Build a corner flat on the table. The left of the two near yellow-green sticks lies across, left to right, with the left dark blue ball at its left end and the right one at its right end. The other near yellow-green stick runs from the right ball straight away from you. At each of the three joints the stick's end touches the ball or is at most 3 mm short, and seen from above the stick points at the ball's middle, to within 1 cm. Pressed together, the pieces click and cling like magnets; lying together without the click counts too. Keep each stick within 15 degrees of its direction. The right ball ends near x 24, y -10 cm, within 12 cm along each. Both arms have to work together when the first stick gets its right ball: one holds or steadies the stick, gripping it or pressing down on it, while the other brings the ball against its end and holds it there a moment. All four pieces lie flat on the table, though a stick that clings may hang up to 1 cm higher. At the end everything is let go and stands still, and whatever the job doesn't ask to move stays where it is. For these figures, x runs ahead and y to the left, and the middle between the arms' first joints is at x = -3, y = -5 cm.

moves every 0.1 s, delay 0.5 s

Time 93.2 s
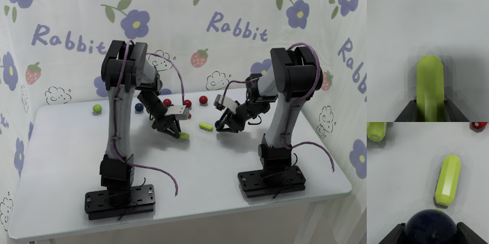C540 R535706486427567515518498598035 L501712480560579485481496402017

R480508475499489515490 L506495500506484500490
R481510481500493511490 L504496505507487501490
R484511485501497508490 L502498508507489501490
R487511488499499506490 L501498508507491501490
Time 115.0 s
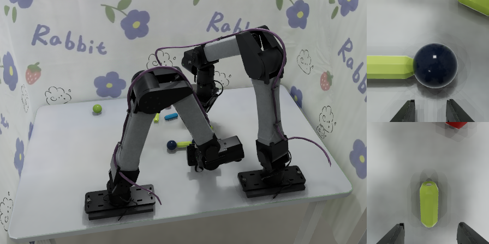C540 R523704495501600498550501586037 L518714463486558580599502517022

R496511505503501502500
R496510505503500502500
R497511505503500502500
R496508505
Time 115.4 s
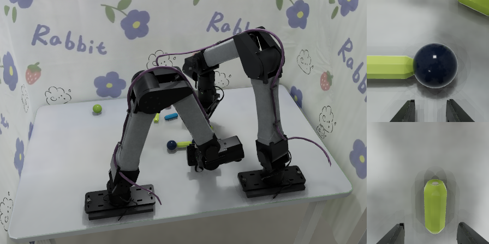C540 R524710493502600497551502586037 L518714463486558580599502517022

R496507505
R496507505
R497508505
R497509504
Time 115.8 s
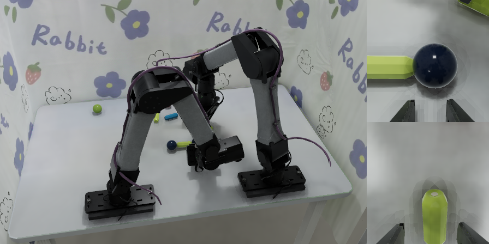C540 R524713493502600497552502586037 L518714463486558580599501517022

R497507504
R497503504
R497501505
R497500504
